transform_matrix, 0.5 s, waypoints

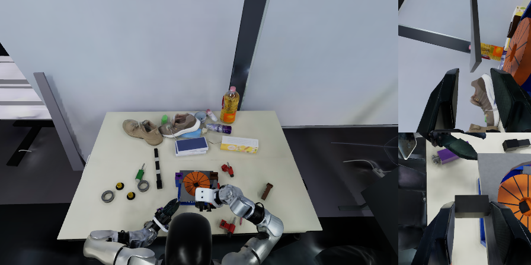R 242 -21 184, 6 65 -75, 99 6 13, 32. L 250 72 144, 74 -62 26, 10 -29 -95, 30. Camera -84 -17 987, 66 2 -75, 7 -100 3
right matrix: -0.135 0.989 0.057 0.242 0.754 0.065 0.654 -0.021 0.643 0.131 -0.754 0.184; gripper: 0.032
left matrix: -0.664 0.101 0.741 0.250 -0.733 -0.287 -0.617 0.072 0.150 -0.953 0.265 0.144; gripper: 0.030

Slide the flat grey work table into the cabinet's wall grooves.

right matrix: -0.125 0.991 0.056 0.242 0.748 0.057 0.661 -0.020 0.651 0.125 -0.748 0.184; gripper: 0.000
left matrix: -0.679 0.142 0.720 0.238 -0.723 -0.298 -0.623 0.056 0.126 -0.944 0.305 0.144; gripper: 0.029
